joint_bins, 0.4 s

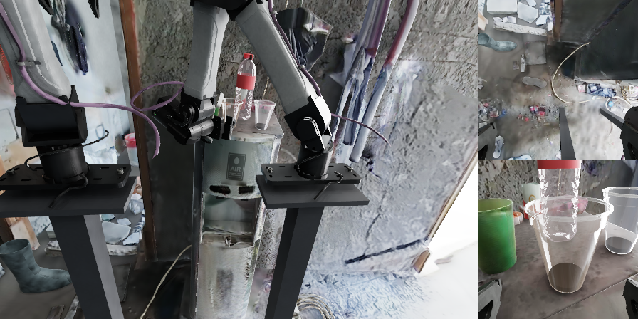R joints 54 129 49 15 86 66, 326 -66 43, 83 -56 -6, -56 -83 -3, 90. L joints 14 76 90 -79 6 10, 276 278 305, 45 0 -89, 3 -100 1, 90. Camera -415 -1 286, 88 -16 -46, -14 -99 7

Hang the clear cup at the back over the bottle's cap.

128 129 128 132 128 125 255 128 128 128 128 128 128 255
